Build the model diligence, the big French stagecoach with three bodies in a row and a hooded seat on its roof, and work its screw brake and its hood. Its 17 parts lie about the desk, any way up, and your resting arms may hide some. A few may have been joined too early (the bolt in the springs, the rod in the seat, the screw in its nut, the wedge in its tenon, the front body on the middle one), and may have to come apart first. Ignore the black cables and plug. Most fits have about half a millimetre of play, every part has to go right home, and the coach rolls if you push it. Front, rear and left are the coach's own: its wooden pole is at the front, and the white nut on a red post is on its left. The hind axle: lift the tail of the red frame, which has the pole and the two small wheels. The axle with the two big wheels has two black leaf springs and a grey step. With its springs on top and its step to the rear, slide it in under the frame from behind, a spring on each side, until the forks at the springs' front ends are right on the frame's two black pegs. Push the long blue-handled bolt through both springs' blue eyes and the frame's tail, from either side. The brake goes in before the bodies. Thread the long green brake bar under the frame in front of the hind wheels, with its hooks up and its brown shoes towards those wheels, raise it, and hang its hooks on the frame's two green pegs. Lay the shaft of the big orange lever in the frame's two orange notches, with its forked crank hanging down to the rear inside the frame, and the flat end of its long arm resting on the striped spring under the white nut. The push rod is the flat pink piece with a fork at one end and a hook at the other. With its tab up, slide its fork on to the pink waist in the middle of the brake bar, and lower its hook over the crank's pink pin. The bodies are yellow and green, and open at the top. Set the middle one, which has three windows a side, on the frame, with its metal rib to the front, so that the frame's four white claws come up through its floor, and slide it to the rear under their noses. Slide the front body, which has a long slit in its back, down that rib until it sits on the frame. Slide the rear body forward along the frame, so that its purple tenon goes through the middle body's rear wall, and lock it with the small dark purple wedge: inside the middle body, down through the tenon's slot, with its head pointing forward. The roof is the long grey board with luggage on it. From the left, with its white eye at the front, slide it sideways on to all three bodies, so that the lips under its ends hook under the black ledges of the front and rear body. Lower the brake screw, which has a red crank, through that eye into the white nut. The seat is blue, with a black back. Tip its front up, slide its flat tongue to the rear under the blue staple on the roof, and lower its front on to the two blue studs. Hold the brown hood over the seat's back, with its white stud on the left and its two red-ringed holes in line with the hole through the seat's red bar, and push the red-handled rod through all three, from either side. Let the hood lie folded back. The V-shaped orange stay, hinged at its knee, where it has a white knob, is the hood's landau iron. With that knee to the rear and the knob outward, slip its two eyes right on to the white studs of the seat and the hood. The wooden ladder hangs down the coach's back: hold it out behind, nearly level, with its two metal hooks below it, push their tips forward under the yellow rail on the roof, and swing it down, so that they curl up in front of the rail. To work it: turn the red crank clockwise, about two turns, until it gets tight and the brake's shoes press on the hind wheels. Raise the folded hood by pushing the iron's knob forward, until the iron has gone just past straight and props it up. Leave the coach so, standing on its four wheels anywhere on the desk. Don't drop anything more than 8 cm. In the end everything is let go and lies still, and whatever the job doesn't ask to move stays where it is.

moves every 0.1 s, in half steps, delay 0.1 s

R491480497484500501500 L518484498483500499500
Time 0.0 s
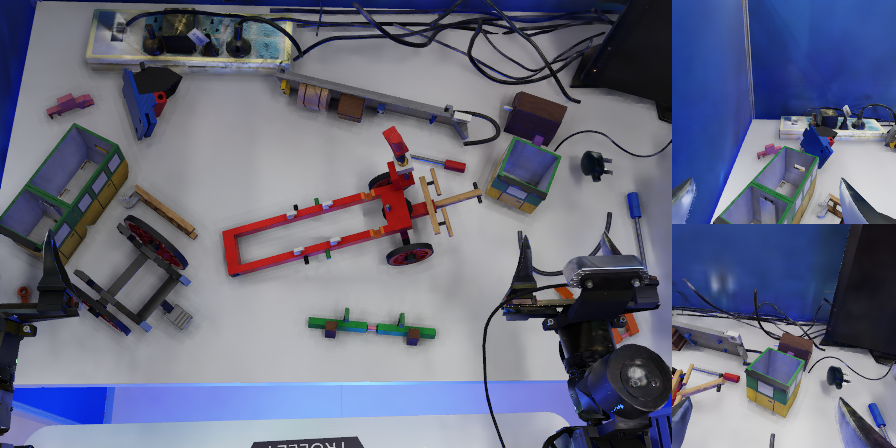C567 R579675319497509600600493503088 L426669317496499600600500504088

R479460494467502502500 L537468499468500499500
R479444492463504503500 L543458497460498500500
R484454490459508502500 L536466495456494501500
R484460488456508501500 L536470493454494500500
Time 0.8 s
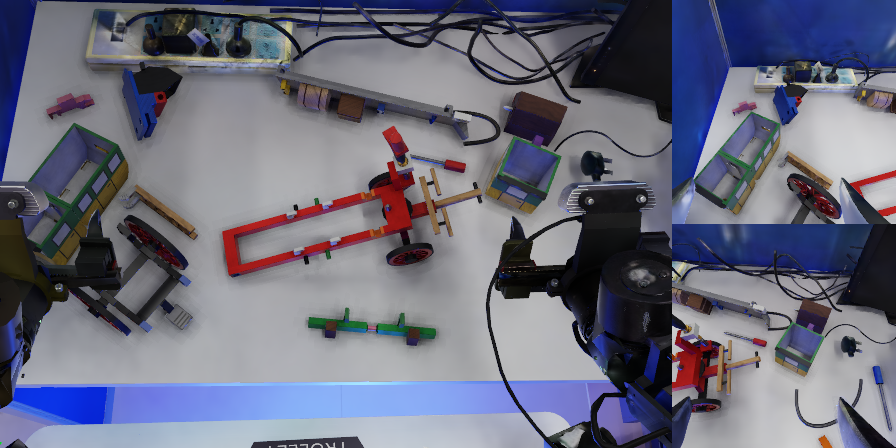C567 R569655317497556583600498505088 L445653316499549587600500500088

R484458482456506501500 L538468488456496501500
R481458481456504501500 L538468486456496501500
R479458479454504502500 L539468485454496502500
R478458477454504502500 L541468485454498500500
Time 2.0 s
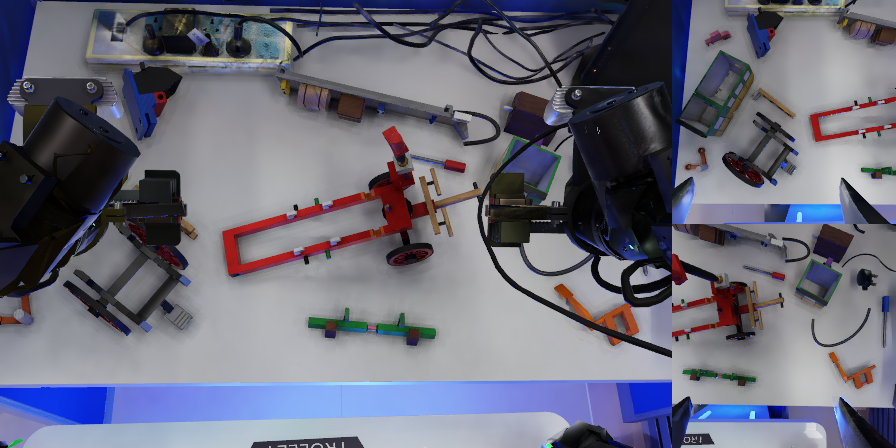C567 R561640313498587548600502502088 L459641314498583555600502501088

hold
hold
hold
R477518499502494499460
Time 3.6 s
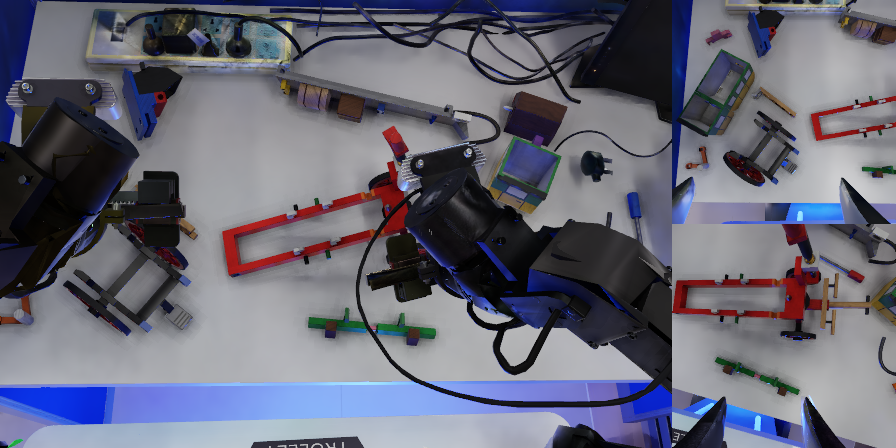C567 R534660309483586548596503529046 L459641314498584555600502501088

R448532500505486503500
R434542498504482501500
R456526501504488501500
R456524501505488503500
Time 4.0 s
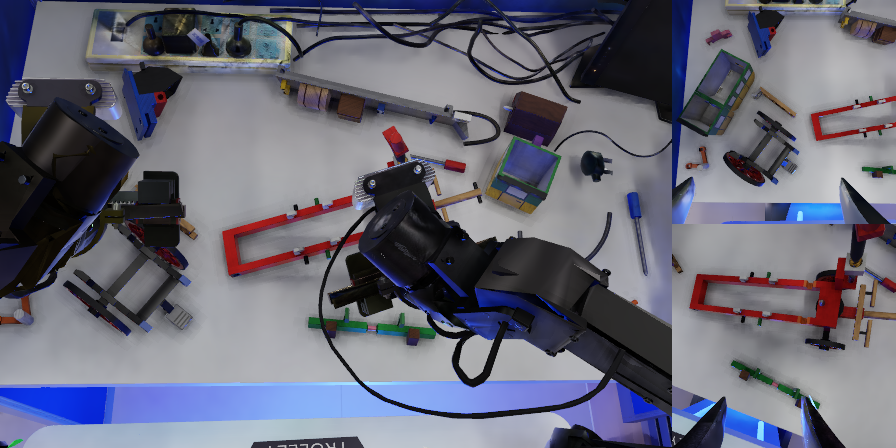C567 R524667308479585547593503537046 L459641314498584555600502501088

R448532500507486502500
R436542497505482503500
R458524501505488503500
R456522501505488503500
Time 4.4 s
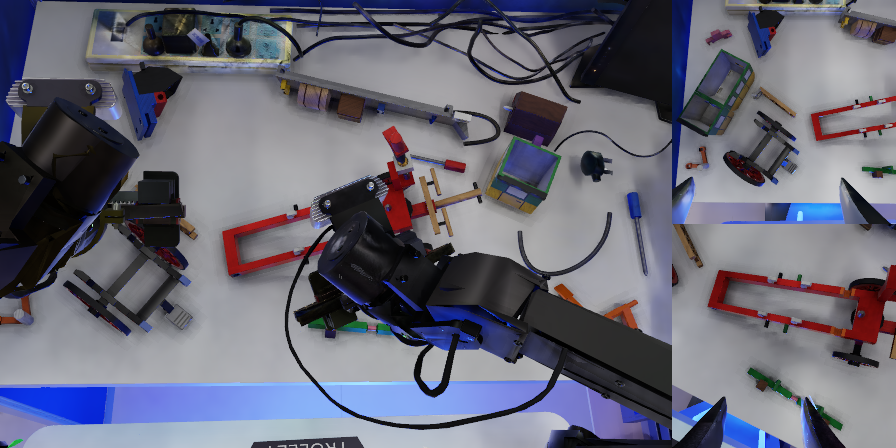C567 R515673308474584547589503545046 L459641314498584555600502501088

R445532498505484503500
R434544496504480501500
R455526497503486503500
R455524497503486503500
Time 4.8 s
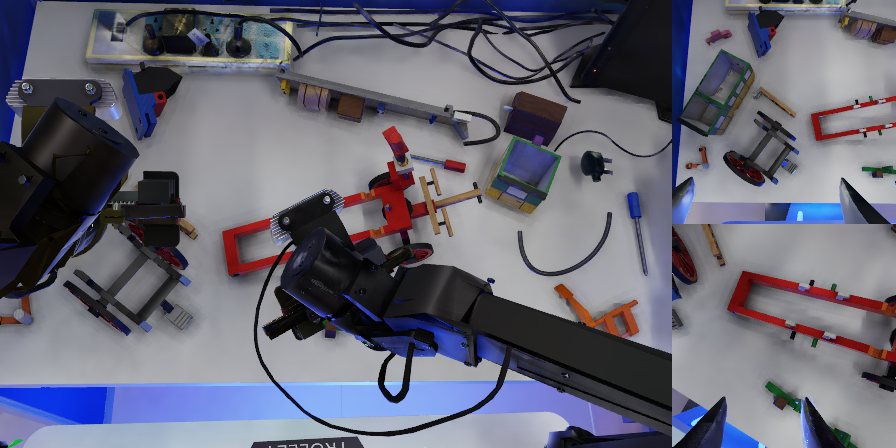C567 R506680307470584546585502553046 L459641314498583555600502501088

R444530497505484503500
R432542492505480503500
R455526495503486503500
R455524497503486503500
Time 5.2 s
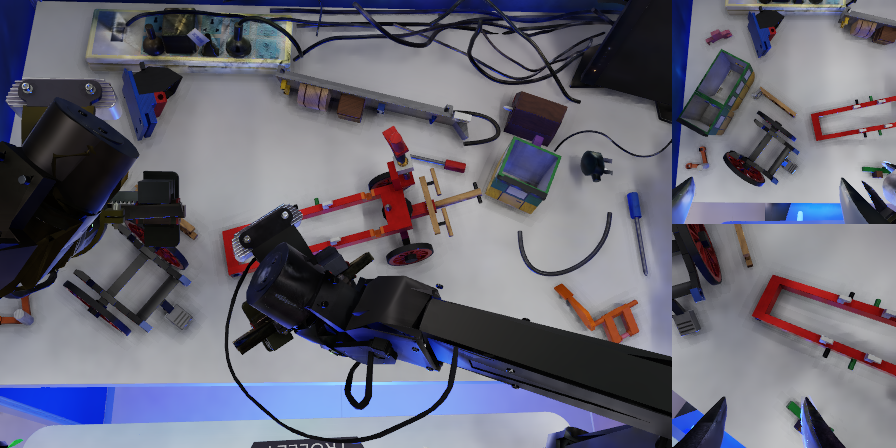C567 R497687306465583544580501560046 L459641314498583555600502501088

R444530497503484503500
R431540493503480503500
R450520495504484505500
R451516497504484507500
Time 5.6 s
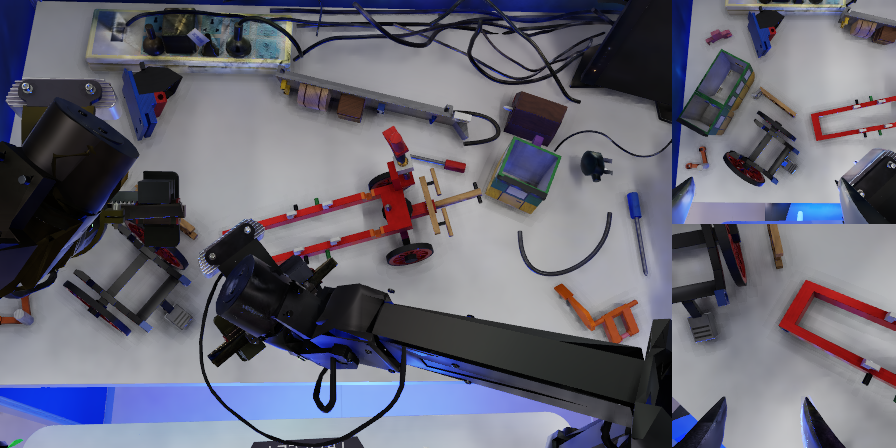C567 R488694305462582542574500567046 L459641314498583555600502501088

R441526498504484505500
R435536493503482503500
R452520494503486503500
R459512496504488505500
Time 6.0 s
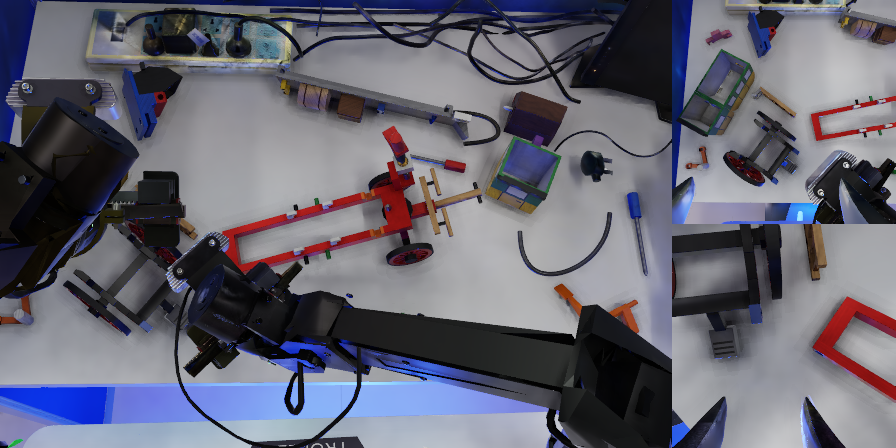C567 R479701304458582539568500573046 L459641314498583555600502501088

R461512497504488505500
R463514495503488503500
R468510498501490504500
R472506498502492506500
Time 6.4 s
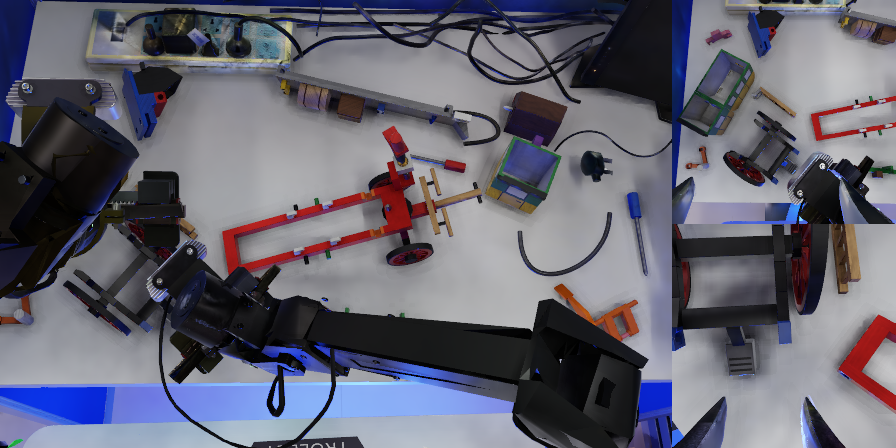C567 R474704304455581538564500577046 L459641314498583555600502501088

R479504498501492504500
R480502498501492504500
R478502496501492504500
R478502496503494503500
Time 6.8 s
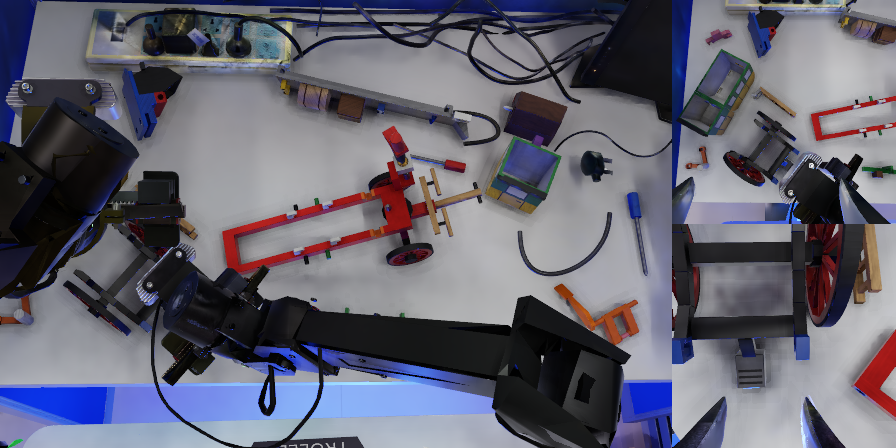C567 R471706304453580537561500579046 L459641314498583555600502501088

R480502496503494503500
R487500498
R492496500
R494494502
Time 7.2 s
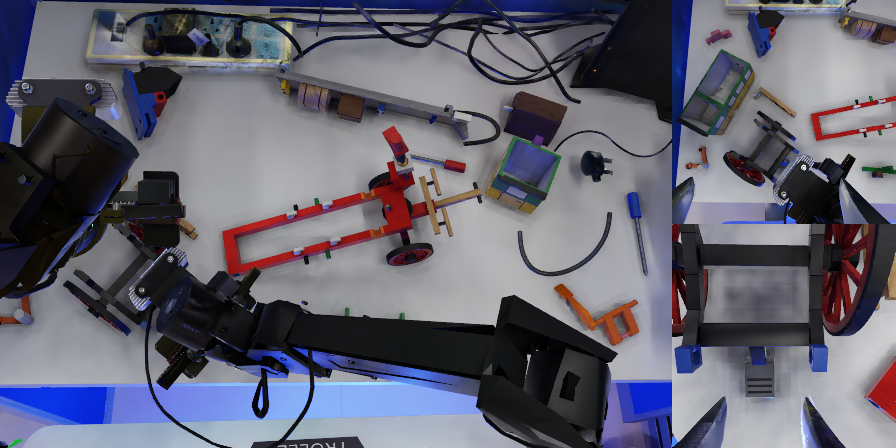C567 R469707303452580536560500580046 L459641314498583555600502501088

R494494502
R494494502
R494494502
R496496499
R496498501
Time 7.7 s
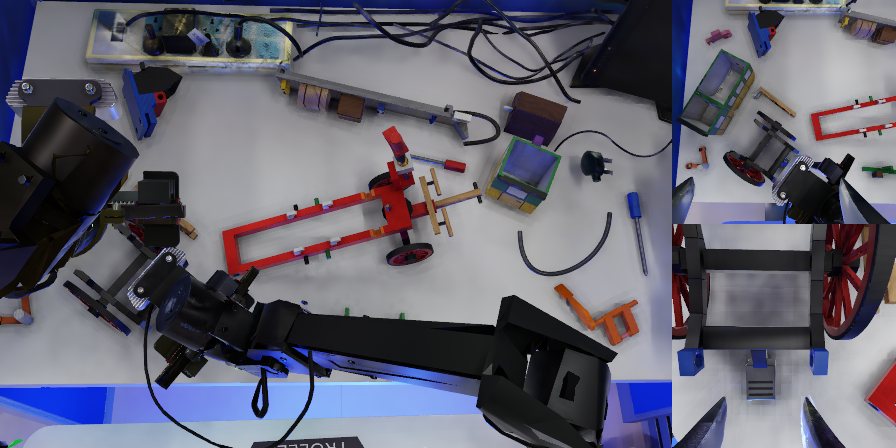C567 R468707304452580536560500580046 L459641314498583555600502501088

R498498501
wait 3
R485474507503502503500 L470500505500486500500
R471450513506506506500 L440500510500474500500
R471448515509508508500 L438502509500474500500
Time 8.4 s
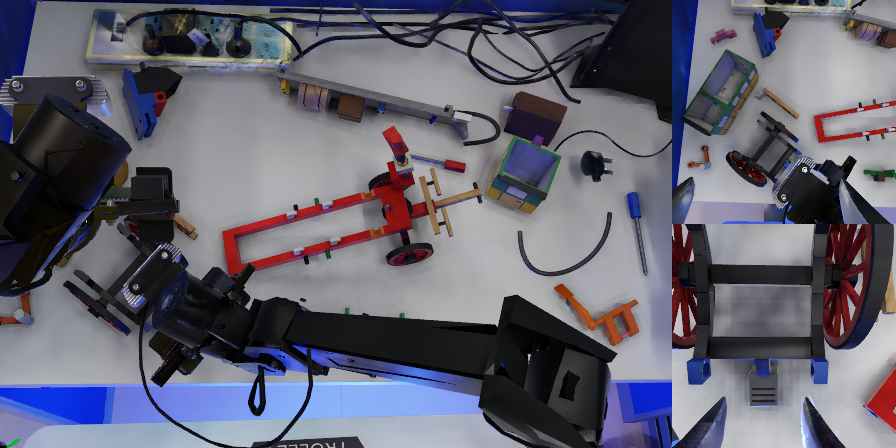C567 R465701305449577538560500580046 L454640315494583555600501509088

R474454517510508505500 L438504509500474500500
R472454519510510505500 L432504511498470501500
R472456517511510507500 L440502510498474501500
R468458518511512507500 L440502508498474501500
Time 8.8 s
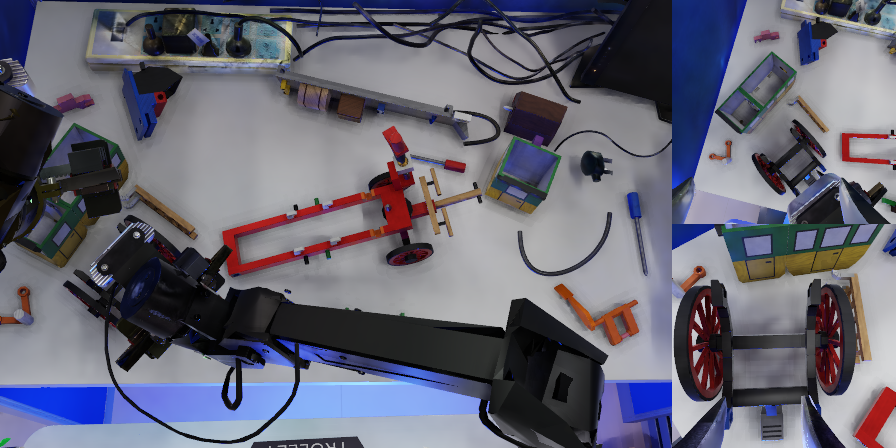C567 R458691308446571545563498578046 L441641317483583553596502528088

R467462521511512507500 L438502509500474500500
R469464520511512507500 L444502509499476498500
R485480513508508504500 L471502507499488498500
R487488511505506503500 L479502507499492498500
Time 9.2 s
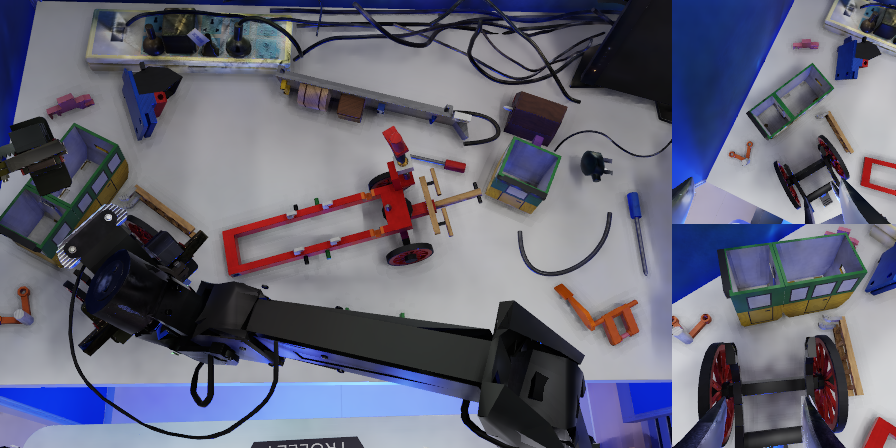C567 R452685312445565552567497574046 L430641318475583549590502543088

R483486512506506505500 L476500510501490497500
R481484512508508506500 L474500510502490499500
R484486509506508505500 L482500508500492500500
R486488509506506505500 L485502507499494498500
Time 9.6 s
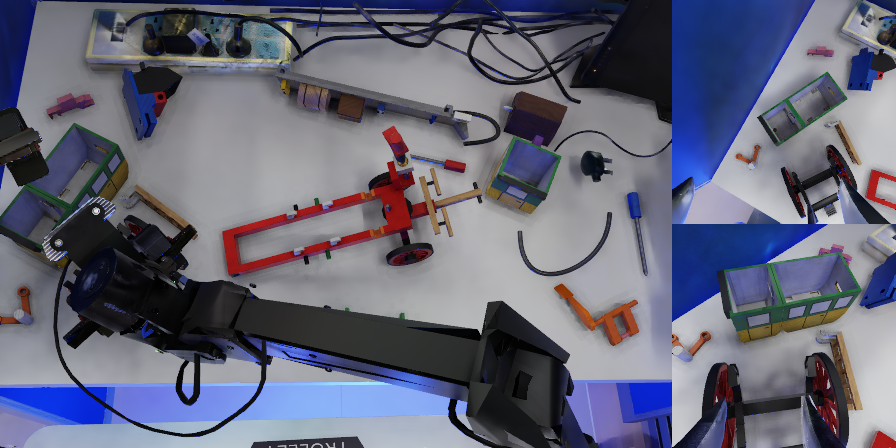C567 R448683314445562556569496572046 L425641319471583548587502549088

R490490509503506503500 L485502507499494498500
R490492509505506503500 L487502506499496498500
R490492507505504503500 L490502507500496500500
R489492506505504503500 L490500507500496500500
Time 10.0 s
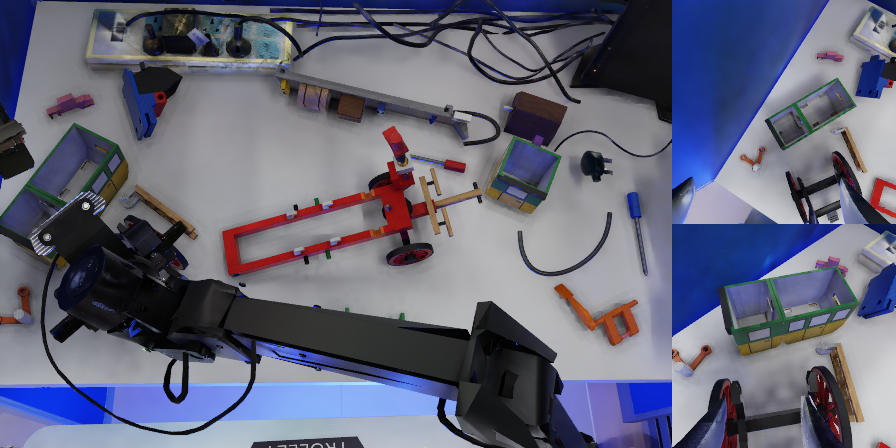C567 R446681315445560558571496571046 L422641320470584546585502553088

R493492504503504503500 L492500507
R497494503 L497500505
L501500504
L501500504
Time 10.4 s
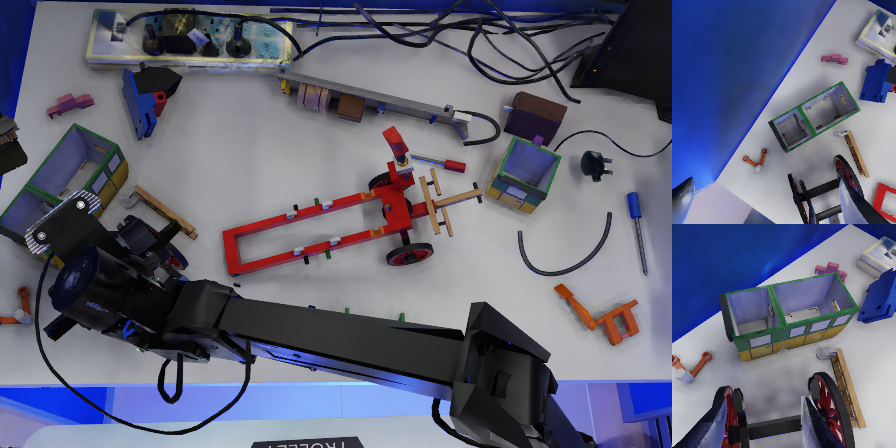C567 R445681315445559559571496570046 L421641320469584545584502555088

L502500506
L502500506
L501500504
hold
hold
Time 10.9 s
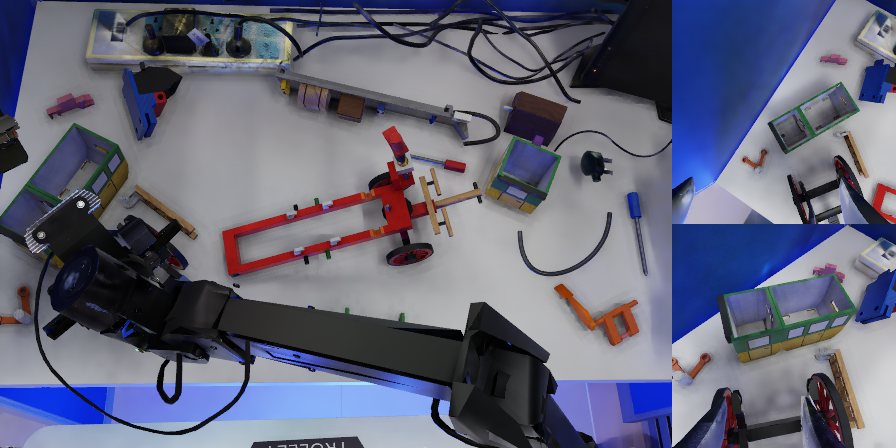C567 R445680316445558560572496570046 L421641320469583545584502554088

hold
R523514486494496495500
R545530471486490490500
R545528469486488490500
R542530472485490492500
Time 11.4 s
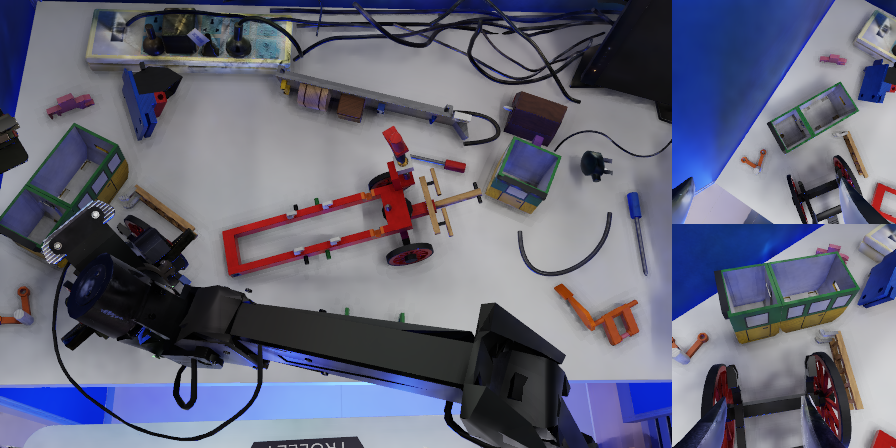C567 R451685312446564555569496572046 L421641320469583546584502554088

R545542471484490490500
R540540475486490490500
R536542476487490492500
R536542474487490492500
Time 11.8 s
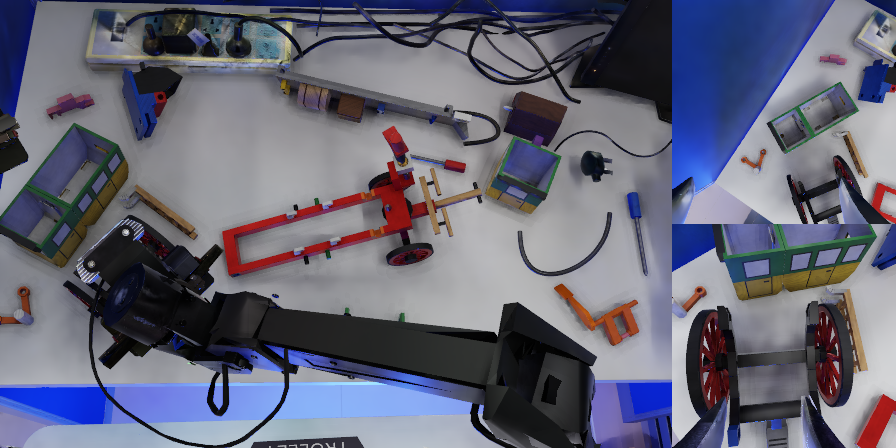C567 R458693307448571547565498576046 L421641320469583546584502554088

R535542477489490491500
R520522485492492496500
R515516489496494499500
R513518489496494499500
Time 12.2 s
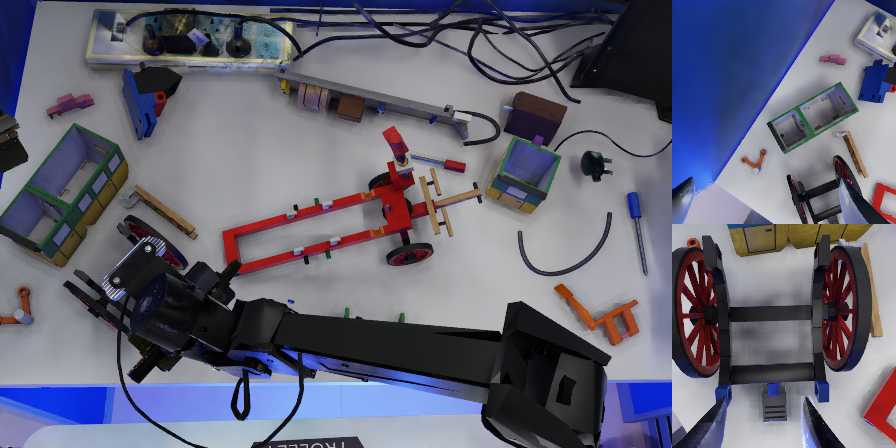C567 R463699304449575541563500578046 L421641320469583546584502554088

R515522487495494497500
R513518489495494497500
R512514492495496497500
R510510493496496499500
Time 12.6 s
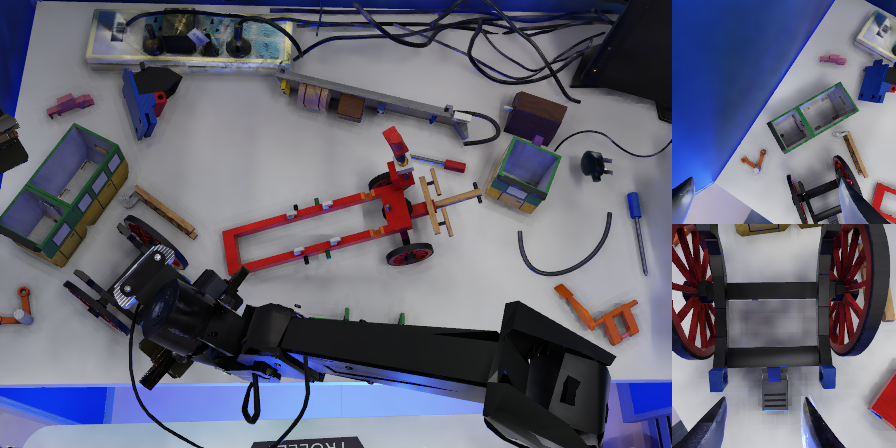C567 R465703303450577538561501579046 L421641320469583546584502554088

R510510493497496499500
R510512493497496497500
R510510493497496497500
R508508493
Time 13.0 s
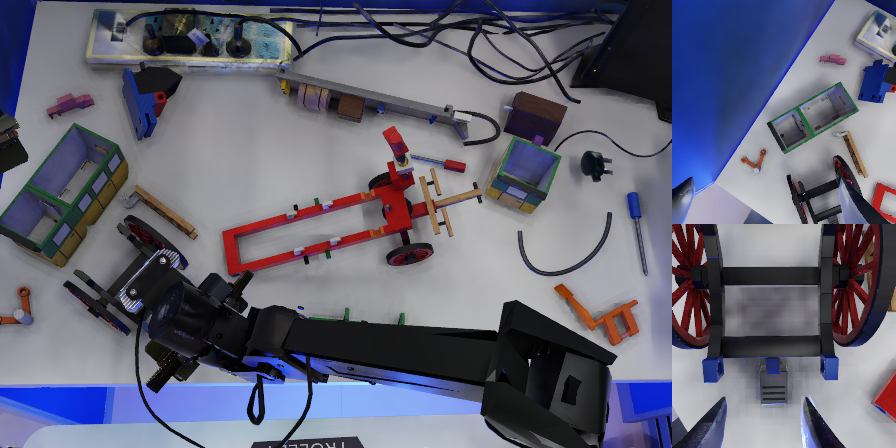C567 R467705302450578537561501580046 L421641320469583546584502554088

R506504494
R503502497
R503502497
R503502497
R505502496
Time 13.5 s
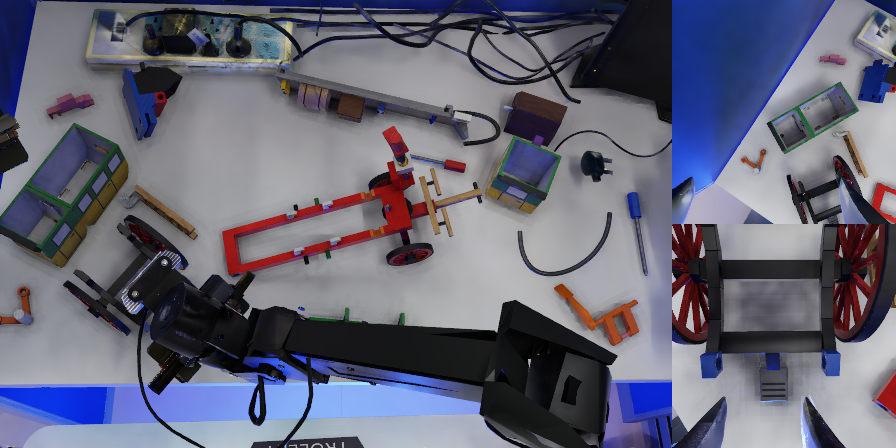C567 R467705302450579536560501580046 L421641320469583546584502554088

R503500497
hold
hold
hold
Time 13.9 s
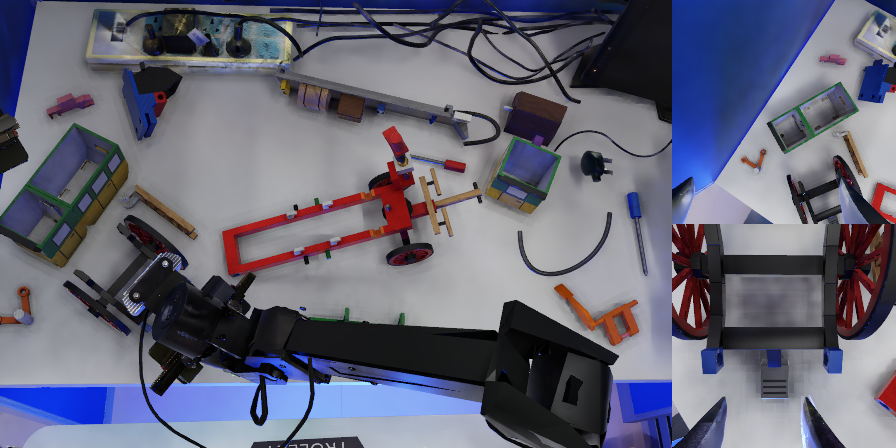C567 R467705301450579536559501580046 L421641320469583546584502554088

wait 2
R494514508
R488524514
R483528518
R488518510
R487514506
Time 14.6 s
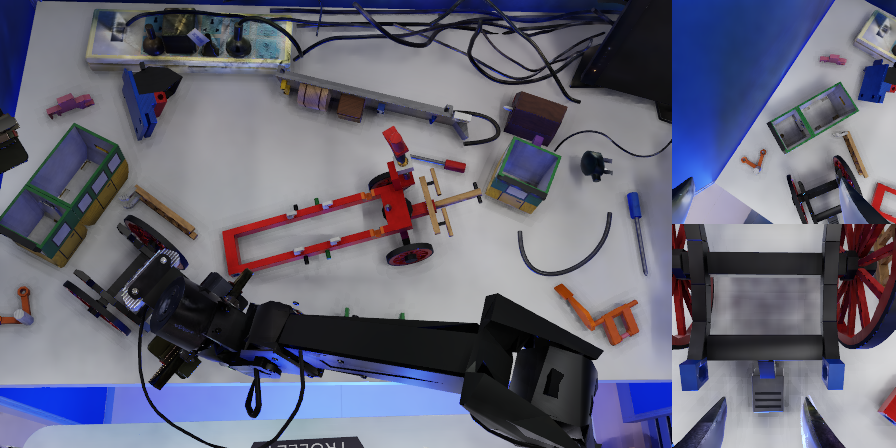C567 R466709304451580535560501580046 L421641320469583546584502554088

R485514507
R487518506
R490516507
R487514506
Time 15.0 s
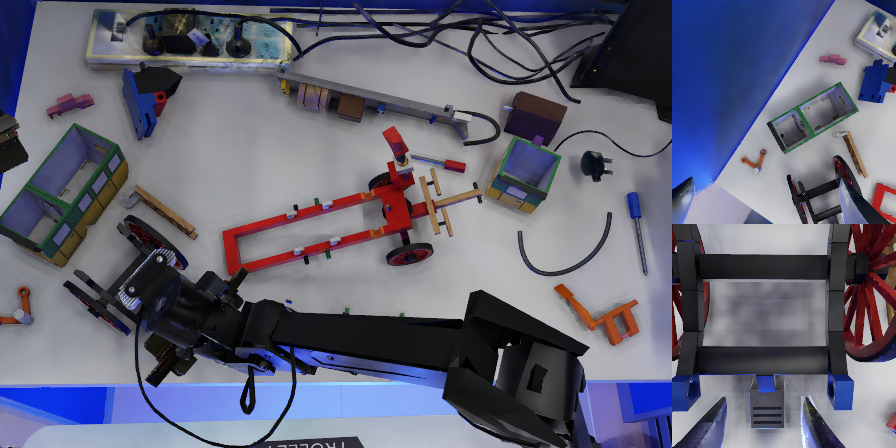C567 R464711305451579535559501580046 L421641320469583546584502554088

R487516506
R489514506
R493510504
R494504502
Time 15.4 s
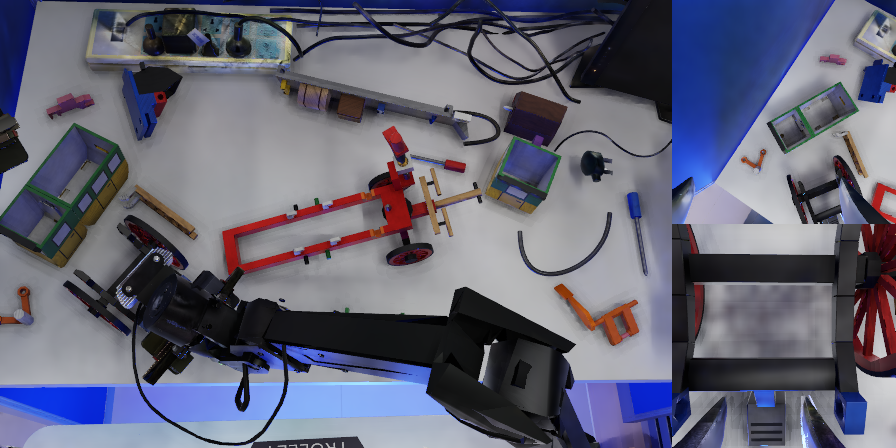C567 R463713306451579536560501580046 L421641320469583546584502554088

R496502501
R496504501
R498504501
hold
hold
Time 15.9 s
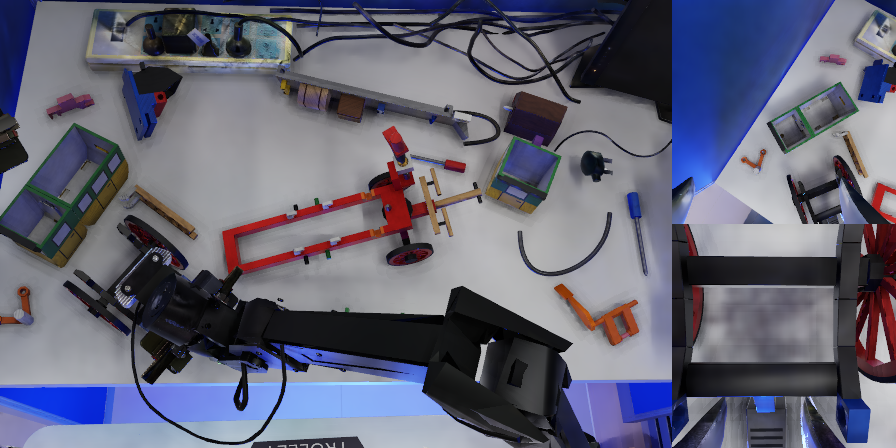C567 R463714306450579536559501580046 L421641320469583546584502554088

hold
R500500500499498498460
R500500500499498498460
R502502499499500498469
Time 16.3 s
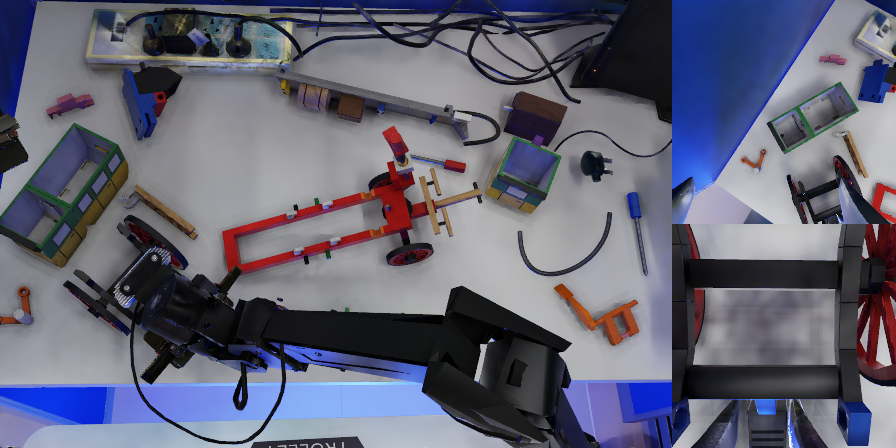C567 R462713306450579535559501581022 L421641320469583546584502554088

R502502499500500500479
R502502499500500500479
R502502499500500500479
hold
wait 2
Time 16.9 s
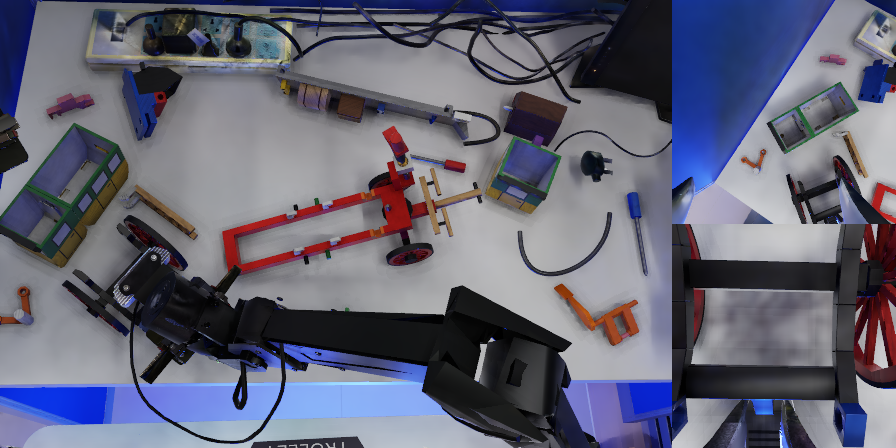C567 R462713306450579535559501581022 L421641320469583546584502554088

hold
R502484493 L526516504498490492500
R502468487499498496490 L553530508495482485500
R502460485 L554534506493478485500
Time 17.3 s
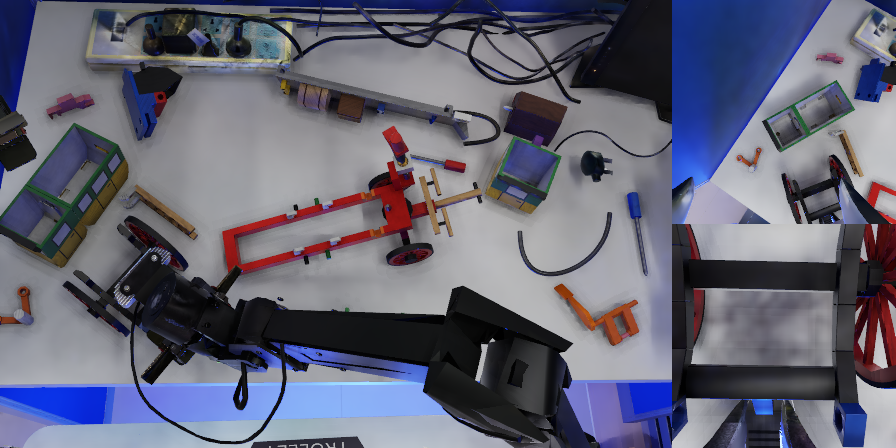C567 R463713305452580534558501581022 L426644322471586543582499557088

R515450487500496500490 L551532503493474485500
R533444492 L556532503495472485500
R537450492501498502490 L551532503494476487500
R545460490500496500490 L549530503494476487500
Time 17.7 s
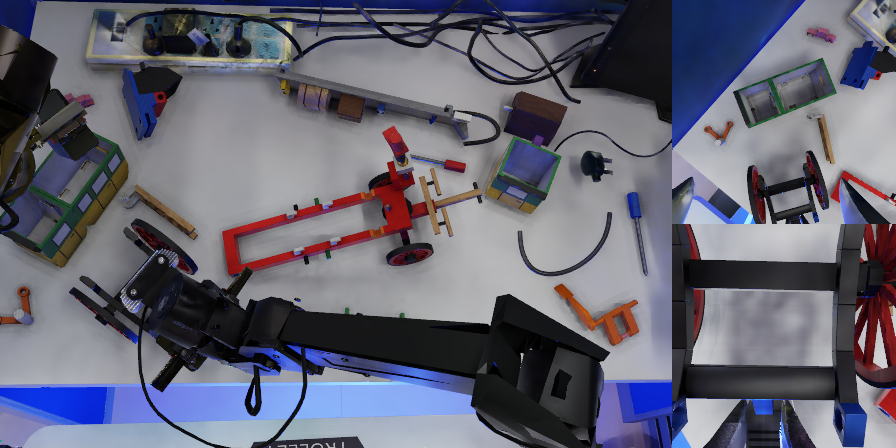C567 R469705302452581533557500582022 L437650324474590536573494568088

R557464486499494498490 L551530503493476485500
R562462485499494498490 L558534503493476483500
R563462487499494498490 L557534501493476483500
R562464485497494499490 L558532503493476483500
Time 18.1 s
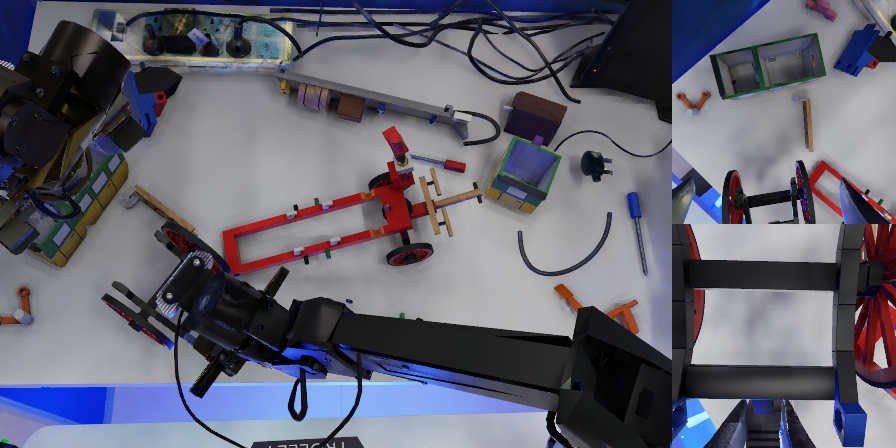C567 R482700299454583530555500584022 L448656325478593529563491577088

R565468486499494496490 L558532505493476483500
R565468486499494496490 L560532504495476483500
R567470487499494498490 L560532504495476483500
R565472488497494499490 L558530505493476483500
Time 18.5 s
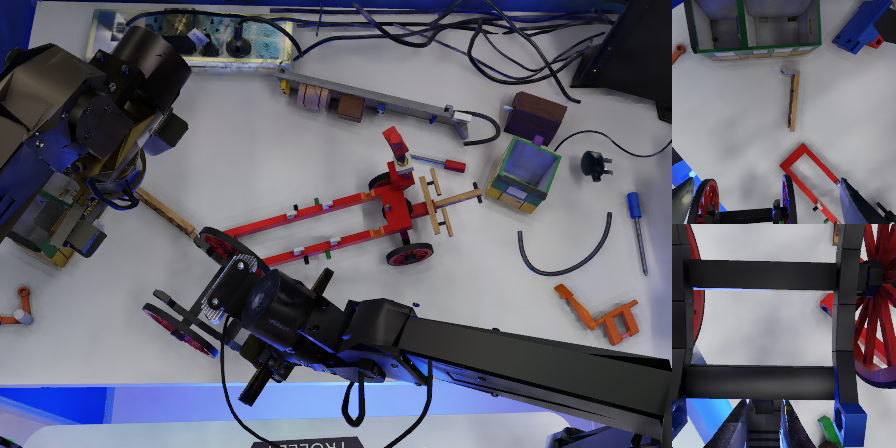C567 R496695296455585528552500585022 L459663327485596523550488585088

R566474490497492497490 L559532507493476483500
R568476489499492496490 L560532504493478483500
R570476490499492496490 L560532504493478483500
R571478492499492496490 L560530504493478483500
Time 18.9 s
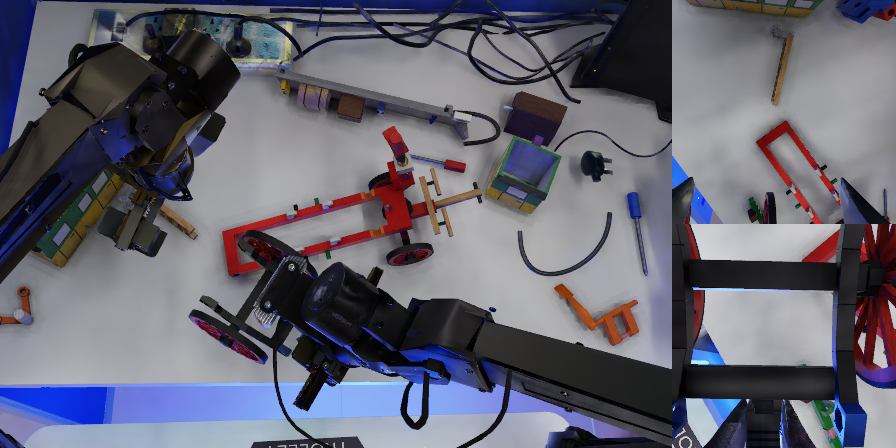C567 R510691294457587525549500587022 L471669329492598517537487592088

R571482492498492494490 L560532504493476483500
R571484492498492494490 L560532504493476483500
R572486494496492495490 L561530506493476483500
R571488499497492497490 L563530505493478483500
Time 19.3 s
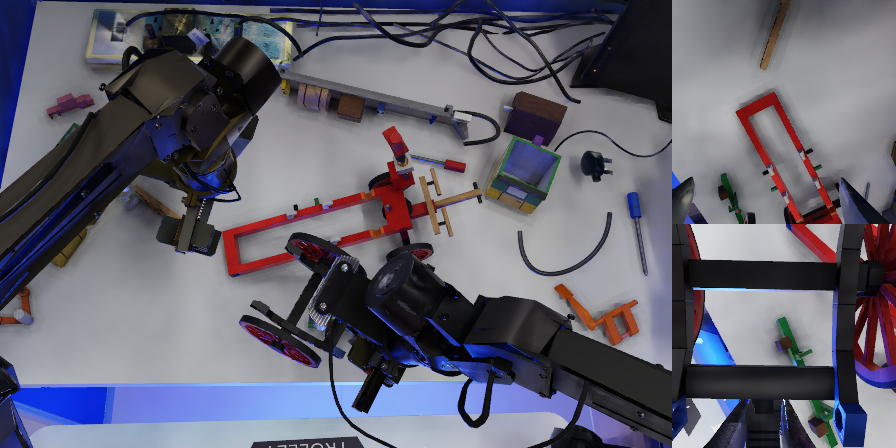C567 R524688293459589522547499588022 L482676330500599513523488597088

R571490499496490495490 L562530504493478483500
R571492499496490495490 L562530504493478483500
R571494501496488495490 L560530504493476483500
R571496501497488497490 L562530504491476484500
